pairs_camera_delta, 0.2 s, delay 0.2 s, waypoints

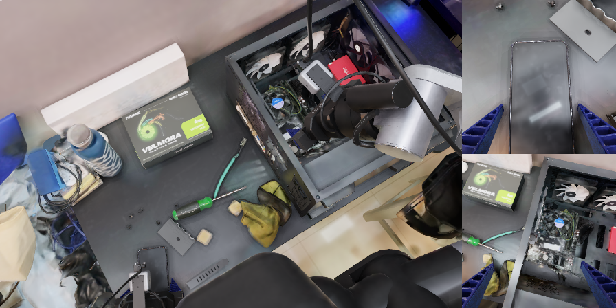R 154 -82 825, -39 -13 91, 71 -67 21, 103. L -194 325 1028, -7 -31 95, 99 -11 4, 92. Camera 1095, 0 -30 -95

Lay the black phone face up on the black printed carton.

L: position x=+0 y=+3 z=+1 rotation rx=-0.1 ry=+0.0 rz=-0.2 grip=-58
